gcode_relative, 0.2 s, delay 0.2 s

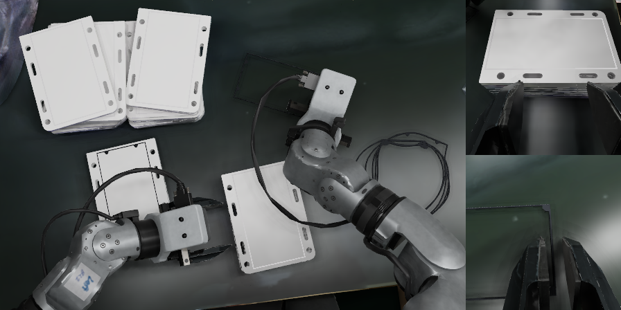R 371 -148 11, 65 -27 -71, -38 -92 1, 13. L 188 22 68, 12 -83 -55, -99 -15 2, 51. Camera 159 5 869, 16 -1 -99, -6 -100 0

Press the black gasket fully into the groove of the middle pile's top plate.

T1 G91 G1 X0.1 Y0.6 Z0.1 A0.0 B0.0 C0.0 S11.7
T2 G91 G1 X0.0 Y0.0 Z0.0 A0.0 B0.0 C0.0 S50.0
